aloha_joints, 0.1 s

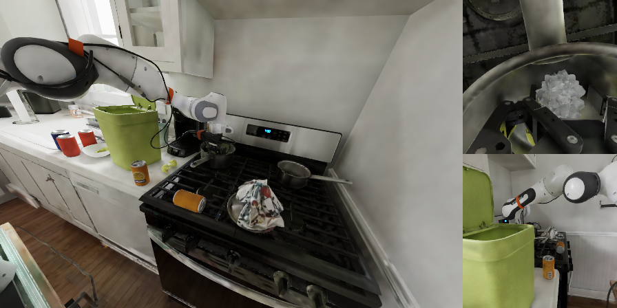R joints -8 45 -13 -70 8 112 -17, 703 -226 55, -6 0 -100, 6 100 -1, 71. Camera 139 -589 438, 82 37 -44, 46 -88 10
[-0.147, 0.780, -0.232, -1.224, 0.133, 1.952, -0.297, 0.81]

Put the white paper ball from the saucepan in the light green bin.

[-0.134, 0.782, -0.246, -1.233, 0.108, 1.984, -0.265, 0.33]
